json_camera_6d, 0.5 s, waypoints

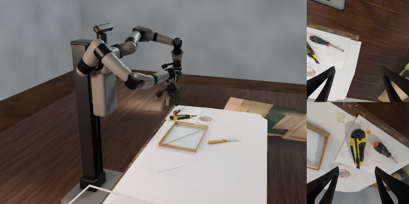R 144 3 2045, 26 89 37, -17 -33 93, 68. L 168 -171 2264, 0 94 34, 6 -34 94, 89. Camera 823, 0 -94 -34
{"right": {"position": [0.144, 0.003, 2.045], "rotation": [-0.952, 0.299, -0.065, -0.168, -0.333, 0.928], "gripper": 0.068}, "left": {"position": [0.168, -0.171, 2.264], "rotation": [-0.998, -0.018, 0.060, 0.062, -0.340, 0.938], "gripper": 0.089}}

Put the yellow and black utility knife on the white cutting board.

{"done": true}
